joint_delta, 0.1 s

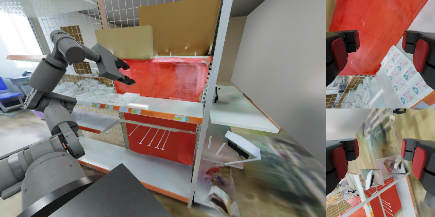R joints 146 38 124 103 139 -111 -55, 256 -511 140, 77 -1 -64, -64 4 -77, 106. L joints -92 9 38 -106 -72 88 24, 607 791 242, 83 36 -42, -16 -56 -81, 106. Torso joints 329. Base. Head 40 26. Camera 116 30 376, 68 59 -43, 65 -76 0

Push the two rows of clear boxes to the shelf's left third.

done
